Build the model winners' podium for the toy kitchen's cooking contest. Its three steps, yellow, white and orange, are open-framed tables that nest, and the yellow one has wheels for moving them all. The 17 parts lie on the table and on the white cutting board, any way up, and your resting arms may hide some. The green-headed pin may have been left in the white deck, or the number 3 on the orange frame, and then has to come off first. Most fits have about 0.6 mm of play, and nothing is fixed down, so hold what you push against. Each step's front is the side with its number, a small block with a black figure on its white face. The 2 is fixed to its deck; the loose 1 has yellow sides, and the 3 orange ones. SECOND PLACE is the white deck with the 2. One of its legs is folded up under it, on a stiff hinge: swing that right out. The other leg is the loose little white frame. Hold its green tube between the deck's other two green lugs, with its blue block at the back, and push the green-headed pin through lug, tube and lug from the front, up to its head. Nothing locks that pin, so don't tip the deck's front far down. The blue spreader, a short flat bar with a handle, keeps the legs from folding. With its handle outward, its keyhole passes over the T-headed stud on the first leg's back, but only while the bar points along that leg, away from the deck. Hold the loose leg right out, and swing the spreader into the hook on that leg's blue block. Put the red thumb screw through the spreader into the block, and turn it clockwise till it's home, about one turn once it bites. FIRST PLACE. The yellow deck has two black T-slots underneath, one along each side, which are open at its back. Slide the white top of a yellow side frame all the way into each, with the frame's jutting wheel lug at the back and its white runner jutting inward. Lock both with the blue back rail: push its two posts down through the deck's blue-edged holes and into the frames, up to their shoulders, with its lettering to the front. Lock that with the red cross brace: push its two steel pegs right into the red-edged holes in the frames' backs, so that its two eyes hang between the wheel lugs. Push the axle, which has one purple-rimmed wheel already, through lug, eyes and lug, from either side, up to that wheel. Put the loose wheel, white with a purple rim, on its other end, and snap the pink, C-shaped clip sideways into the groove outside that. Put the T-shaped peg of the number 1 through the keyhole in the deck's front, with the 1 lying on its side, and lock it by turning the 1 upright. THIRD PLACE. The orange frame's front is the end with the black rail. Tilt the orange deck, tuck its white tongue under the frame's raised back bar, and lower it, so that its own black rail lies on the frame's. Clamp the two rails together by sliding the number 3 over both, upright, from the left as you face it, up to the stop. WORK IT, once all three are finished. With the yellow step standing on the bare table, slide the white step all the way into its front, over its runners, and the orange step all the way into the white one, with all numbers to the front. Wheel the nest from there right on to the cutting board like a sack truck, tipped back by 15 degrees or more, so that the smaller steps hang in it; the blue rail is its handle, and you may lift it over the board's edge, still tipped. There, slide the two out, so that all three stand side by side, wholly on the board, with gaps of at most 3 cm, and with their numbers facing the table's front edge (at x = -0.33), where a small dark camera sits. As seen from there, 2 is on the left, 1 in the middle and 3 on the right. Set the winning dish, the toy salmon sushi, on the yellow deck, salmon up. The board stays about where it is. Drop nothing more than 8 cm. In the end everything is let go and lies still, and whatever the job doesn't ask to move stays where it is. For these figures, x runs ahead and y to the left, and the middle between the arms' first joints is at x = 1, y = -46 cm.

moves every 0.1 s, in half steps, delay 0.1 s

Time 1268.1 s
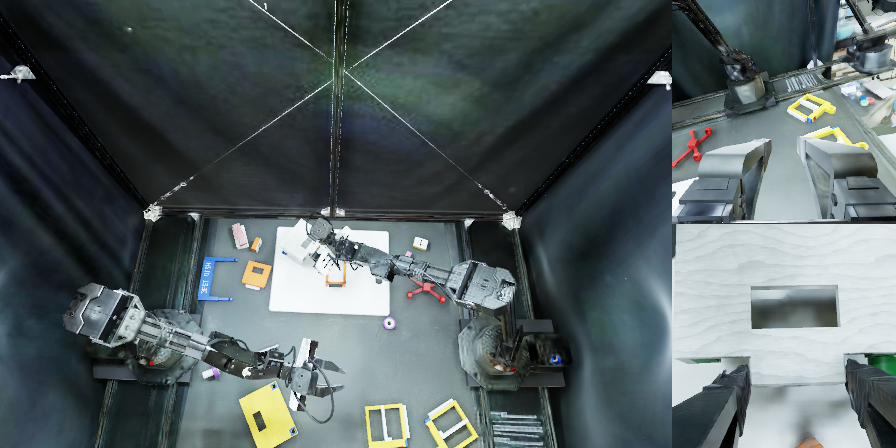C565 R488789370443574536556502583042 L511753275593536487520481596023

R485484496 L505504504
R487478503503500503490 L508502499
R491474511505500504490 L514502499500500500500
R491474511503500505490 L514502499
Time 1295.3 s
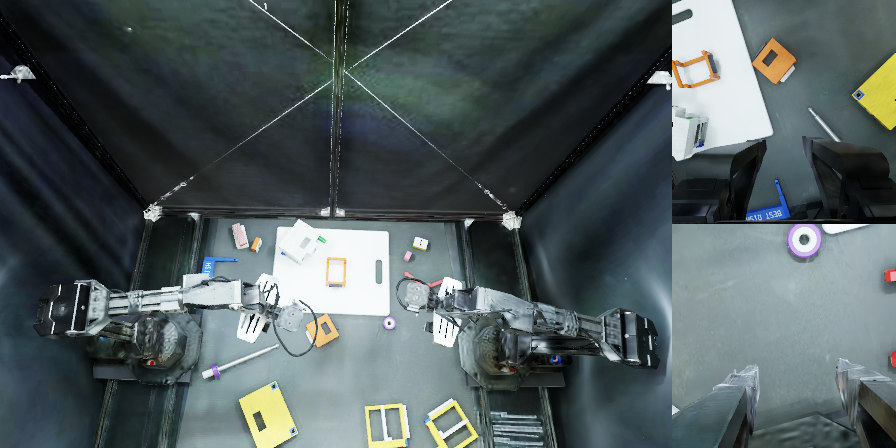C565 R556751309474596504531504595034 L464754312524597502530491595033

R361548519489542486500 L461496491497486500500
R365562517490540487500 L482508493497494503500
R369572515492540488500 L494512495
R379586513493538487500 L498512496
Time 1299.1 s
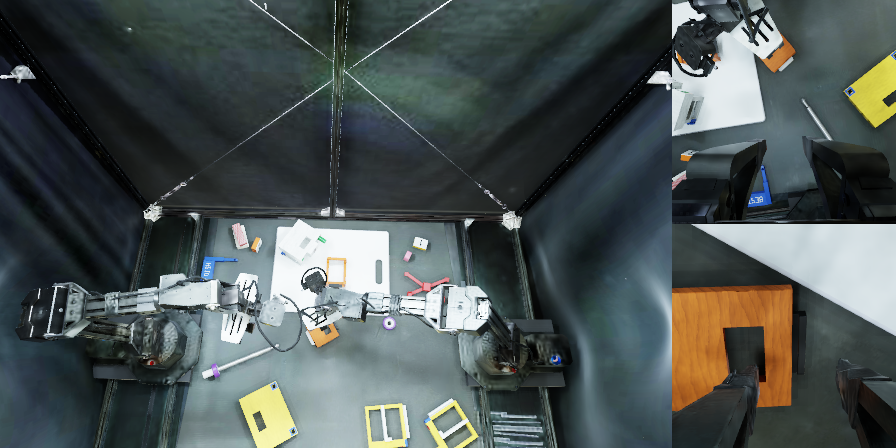C565 R502803319504600500587496550034 L457752312525597502521493598033

R497478497 L506504502
R497478495 L505504504
R495478496 L506502502
R497478497 L506506502
R497480495 L504504501
R497478497 L504504501
R497480497 L504506501
R497480497 L506504502
R497480495 L504504501
R497478495 L504504501
R497478497 L504504501
R497480495 L504506501
R495478496 L504504501
R497478495 L506504502
R497478497 L506504502
R495478496 L506504502
R497474495502500507500 L504504501
R496470492504500508500 L506504502
R499494492503498505500 L506504502
R505522491502496501500 L504504501
R506534492 L504504501
R505538494 L504504501
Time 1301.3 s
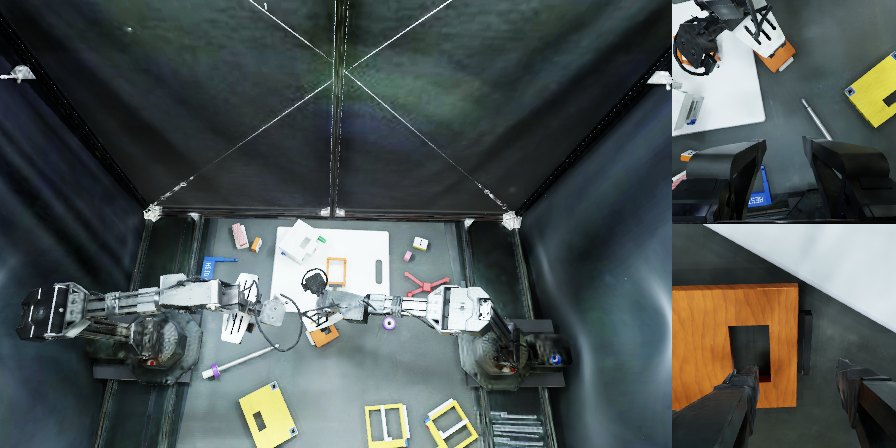C565 R502804318502600501587498550034 L457752312525597502521493598033

R505530494 L506504502
R505522494 L504504501
R504514495 L506504502
R504508495 L506504502
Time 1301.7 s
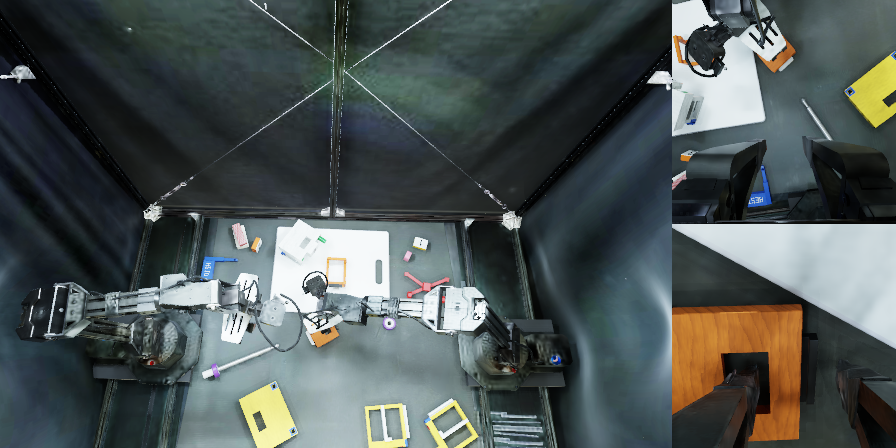C565 R502809318502600501587498550034 L457752312525597502521493598033

R504504495500496500467 L504504501
R504500495500496500467 L504504501
R505500497500498500480 L504504501
R505498497500498500480 L504504501
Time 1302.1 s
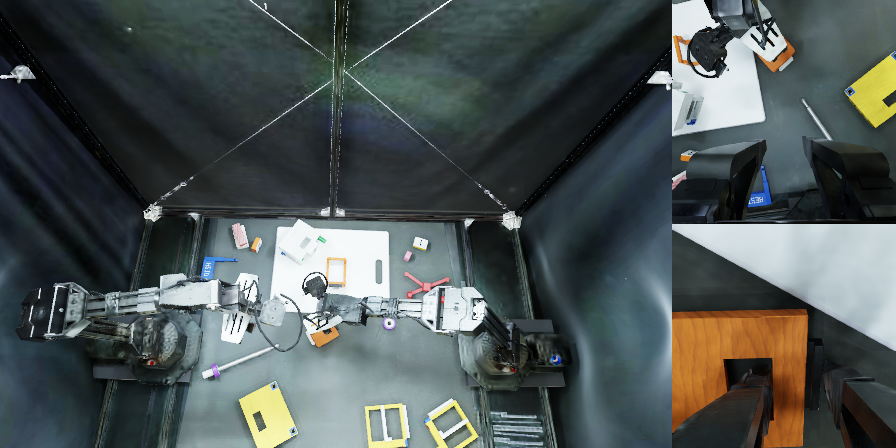C565 R502810318502600501587498550022 L457752312525597502521493598033

R505498494500498500480 L504504501
R505498497 L506504502
R505496497 L504504501
R505496494 L504504501
R505498497 L506504499
R503496500 L504504501
R499490502500502500490 L504504501
R499490502 L504504501
R497490503 L504504501
R496492502 L504504501
R496492502 L504504501
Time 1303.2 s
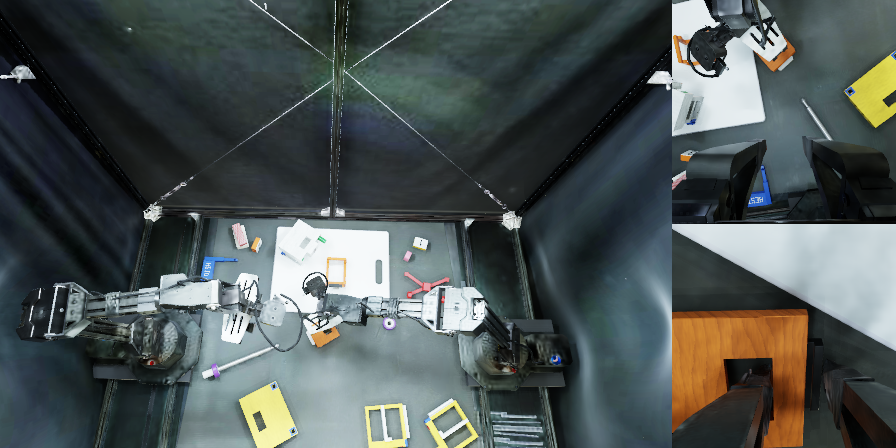C565 R502810318502600501587498550022 L457752312525597502521493598033

R496492502 L504500501
R497492500
R496492502
R496492502
R497492500
R496492502
R497492500
R496490502
R497492500
R496492502
R492474501501498506490
R487456503501498508490
R488438506499504507490
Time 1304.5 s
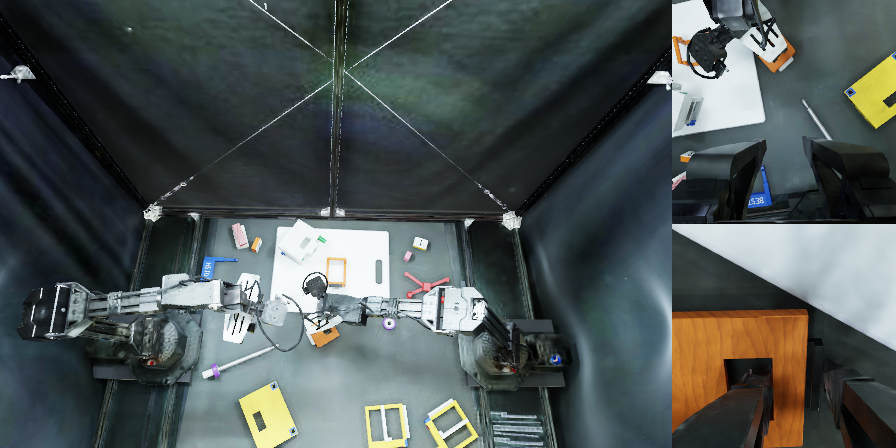C565 R502810318502600501586498550022 L458752312525597502521493598033

R488424508499512507490
R492422517495528503490
R494426523492542501490
R496438530487558497490
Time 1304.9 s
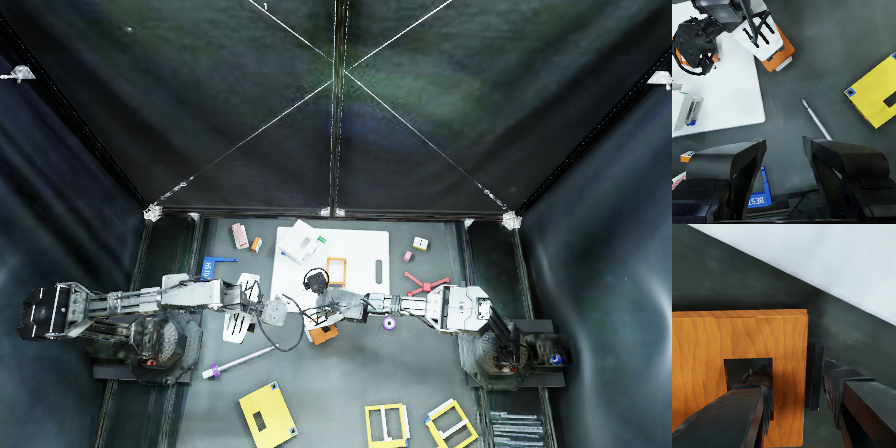C565 R502802319503600498591498541022 L458752312525597502521493598033

R499452533483568492490
R499454533482574491490
R499456533482574488490
R500452531480574486490
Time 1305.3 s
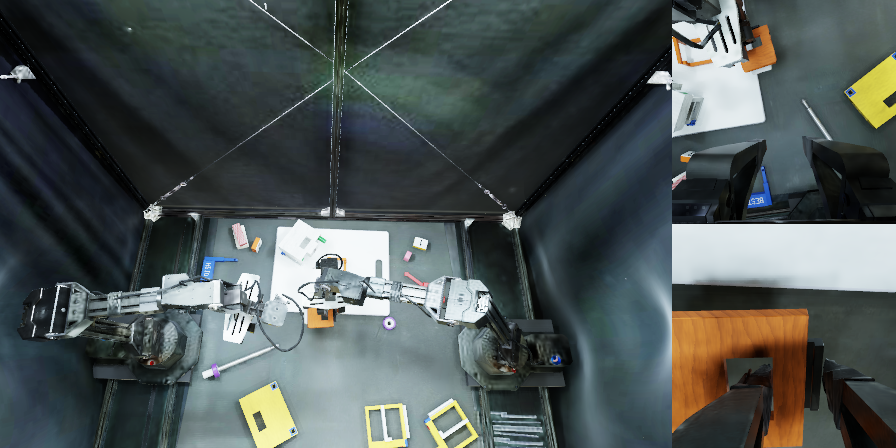C565 R502796323505599489600495506022 L458752312525597502521493598033

R502450532480574484490
R502450535480574484490
R504456537480572481490
R505466538478572480490
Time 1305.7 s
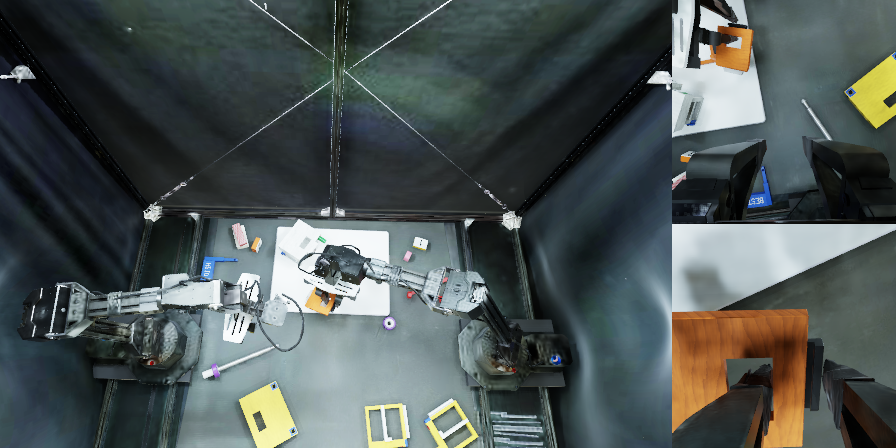C565 R503790329507596474591483462022 L458752312525597502521493598033

R505474538476570478490
R504482539475570477490
R506486541475570474490
R507486542476568473490
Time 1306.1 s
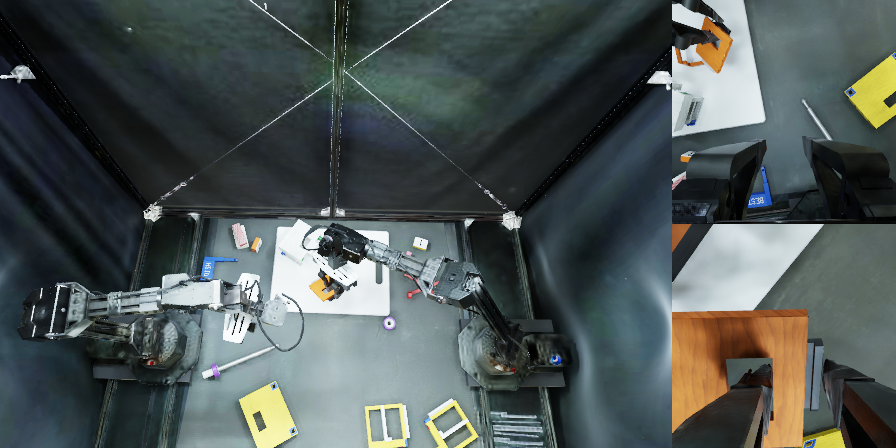C565 R504788336506590456557461428022 L458752312525597502521493598033

R508486545474568471490
R507486542475562474490
R508484540476556475490
R507482529481540482490
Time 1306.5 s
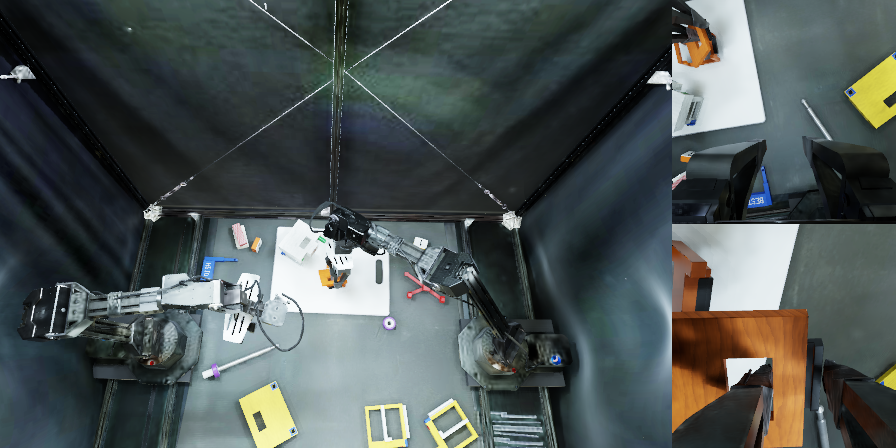C565 R506788343500581442516443420022 L458752312525597502521493598033

R505482519486528489490
R501484511494514495490
R500484503496506499490
R503486500
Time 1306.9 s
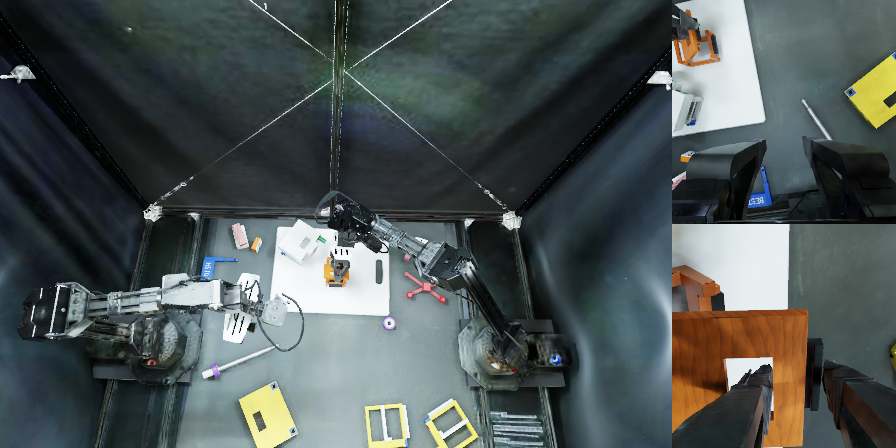C565 R507788346497577437499437423022 L458752312525597502521493598033

R504486498500500500490
R503488500
R504488498
R503486497
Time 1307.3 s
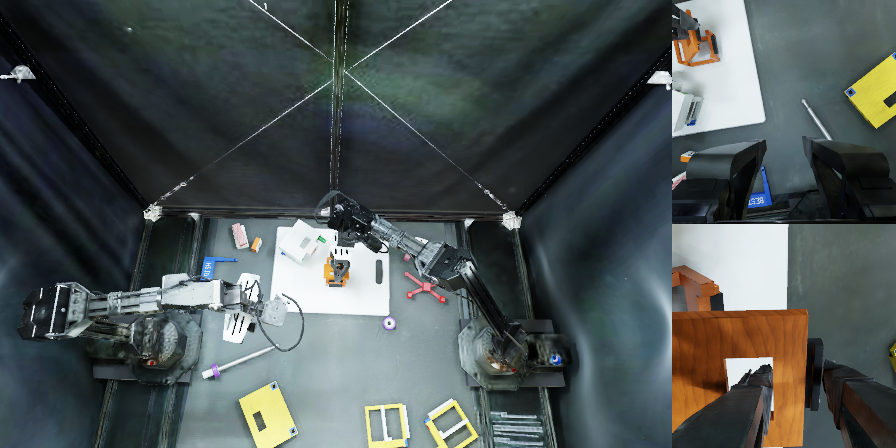C565 R507788346497577436499436423022 L458752312525597502521493598033

R503488497
R503488497
R503488497
R501488496
R503488497
R503486497
R503486497
R503488497
R501488498
R501490498
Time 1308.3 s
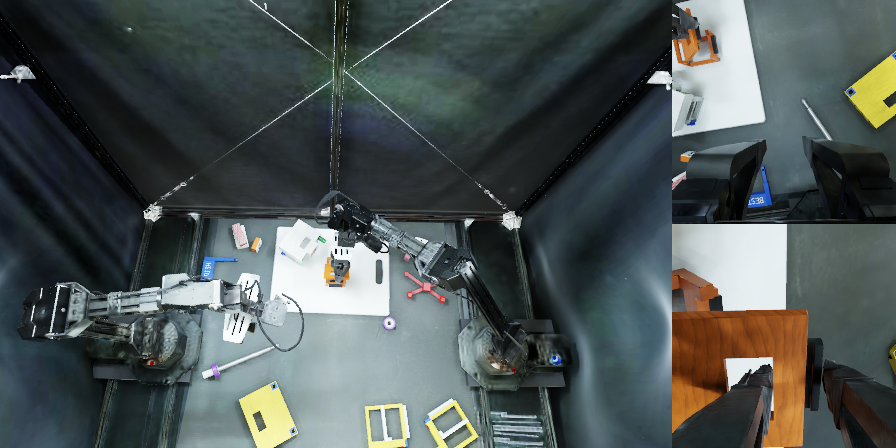C565 R508787346498577436498436423022 L458752312525597502521493598033

R500490497
R498490499
R498488499
R500492500
R500490500
R500492500
R500492500
R498492499
R500492500
R500494500
R500492500
R500494500
R500494500
R500494497
R500492500
R500494500
R498496506
R498500509499502502490
R496506515
R496512520500502503490
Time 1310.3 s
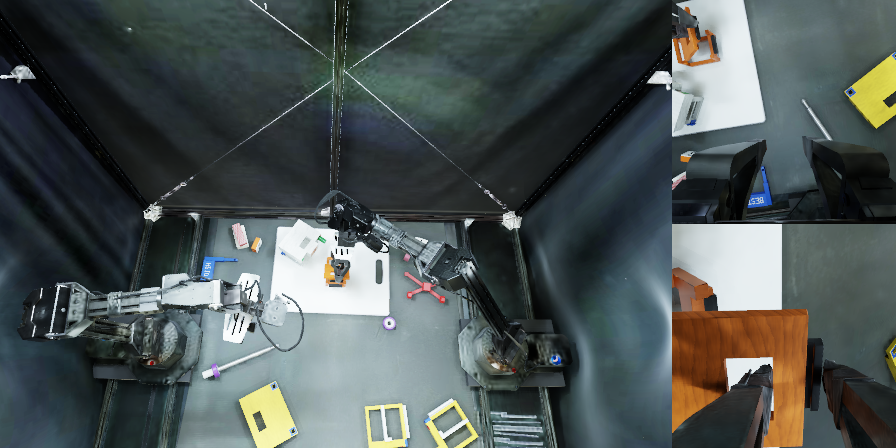C565 R507787346497577436499436423022 L458752312525597502521493598033

R500516523
R502516520
R502510517
R500510516
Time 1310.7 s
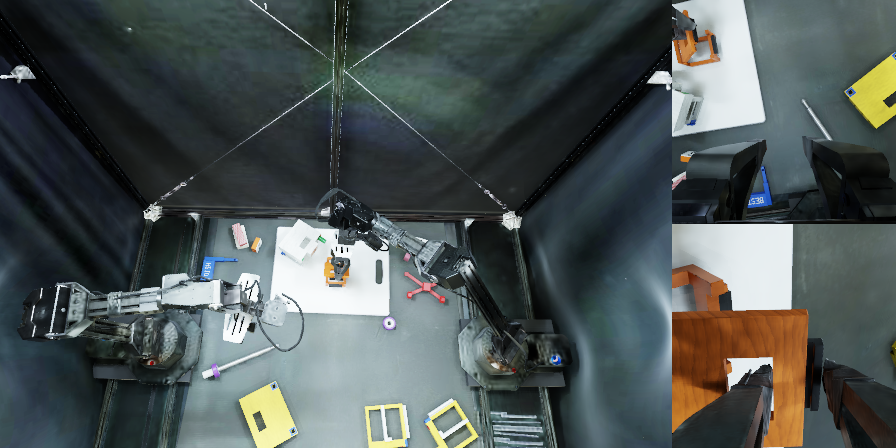C565 R507788347496577436498436423022 L458752312525597502521493598033

R501510514
R501508514
R501506511
R501506508
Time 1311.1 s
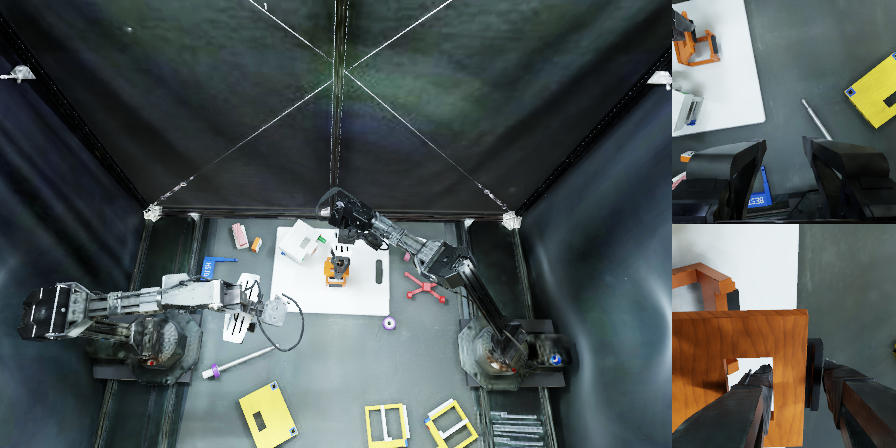C565 R507788348496577436498436423022 L458752312525597502521493598033

R502508504
R502510501498500499490
R502510501
R502508501
R502510501
R502508501
R502510501
R502510501
R503510503
R503510503
R502510501
R502508501
R502508501
R502510501
R502510501
R503510503
R500506503
R500506503
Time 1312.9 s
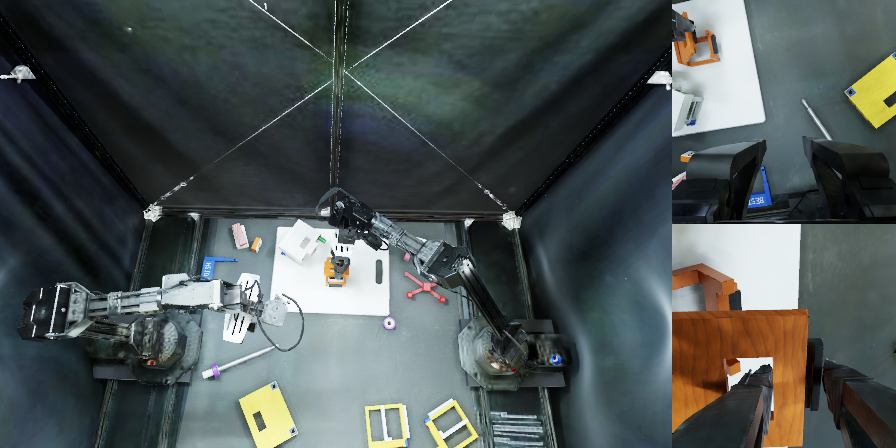C565 R507789348496577436498436423022 L458752312525597502521493598033

R500506503
R500504500
R502506501
R502504501
R502506501
R500504503
R502504501
R502506501
R500506503
R502506501
R502504501
R502504501
R500502497
R496498492497498500490
R500500497
R502500507497500500490
R501504514500500500490
R502506517
R501506514
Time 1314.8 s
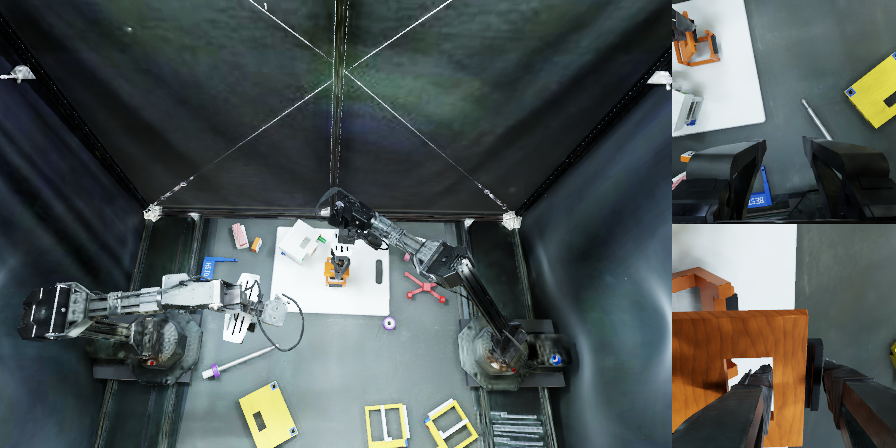C565 R508789348497576435498435424022 L458752312525597502521493598033

R501502511
R502504504
R500506497
R501504498
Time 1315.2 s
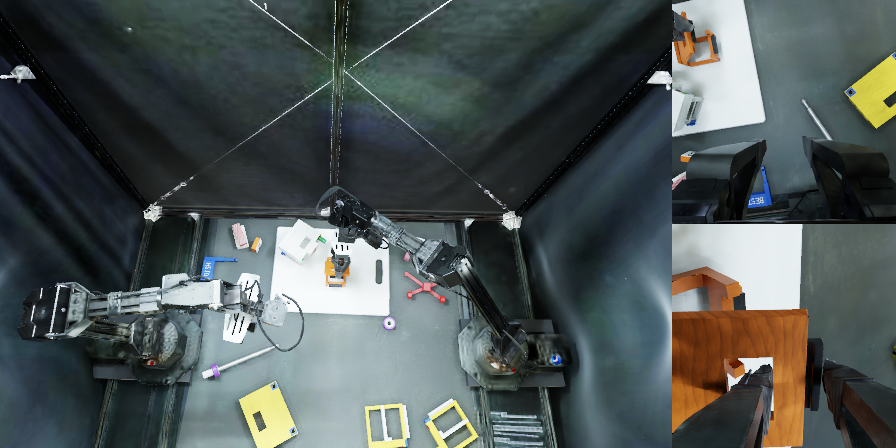C565 R508789349497576435498435424022 L458752312525597502521493598033

hold
hold
hold
R499496502
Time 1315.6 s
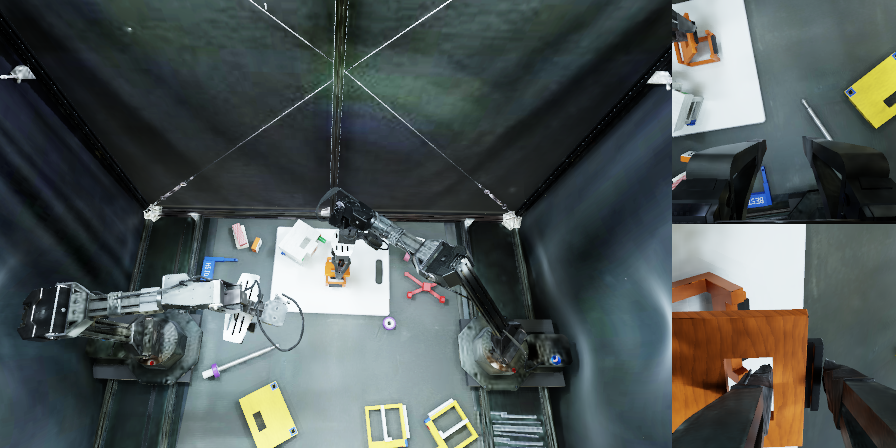C565 R508790349497575434498434425022 L458752312525597502521493598033

hold
R500496500
R498494499
R499494502
R499494502
R498496499
R498494499
R500494500
R500496500
R496494505
R494492511504500501490
R494494513
R496500517
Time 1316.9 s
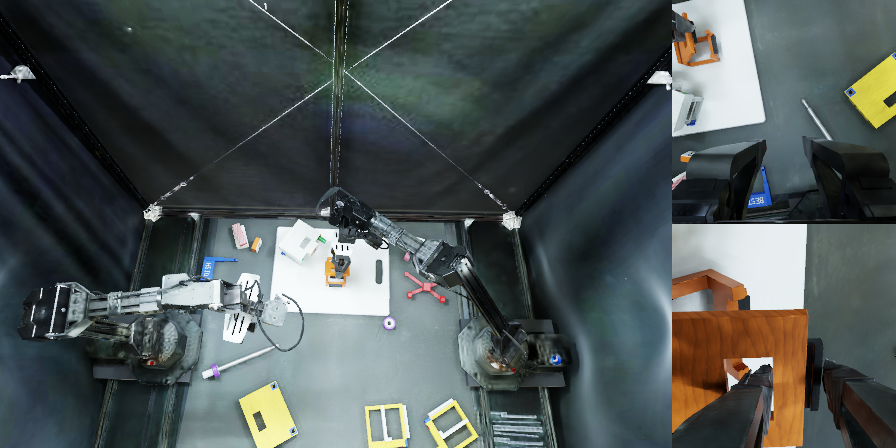C565 R508789349497576435499435424022 L458752312525597502521493598033

R497508516
R499516514
R503520513
R505524509
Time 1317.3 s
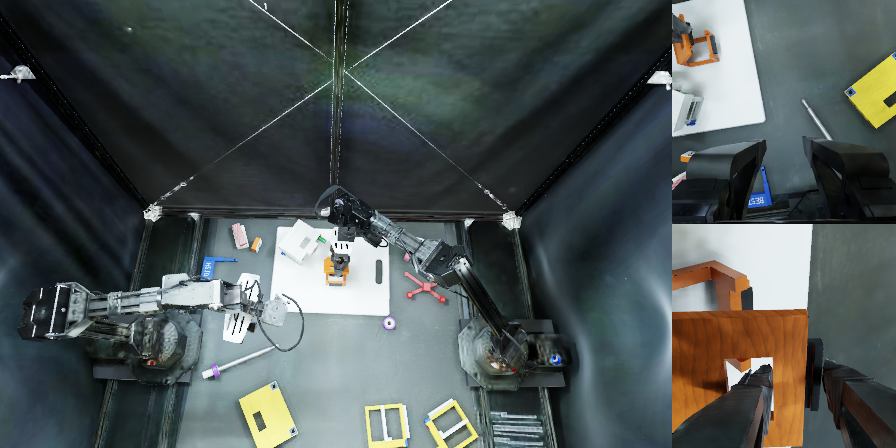C565 R507789351497577436500436423022 L458752312525597502521493598033

R505520507500502497490
R507520508
R505516507
R505516504
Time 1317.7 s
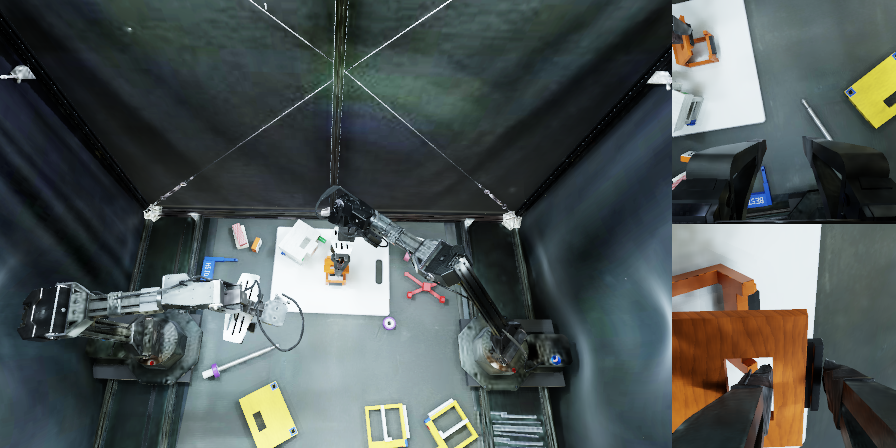C565 R507790351497577437499437423022 L458752312525597502521493598033

R502510501
R499504502500500500490
R500504503
hold
hold
R499506502
R500504500
R500504500
hold
hold
R499506502
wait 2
R500504500
R500504500
R498502499504500501490
R497498495509498502490
R498500493516500500490
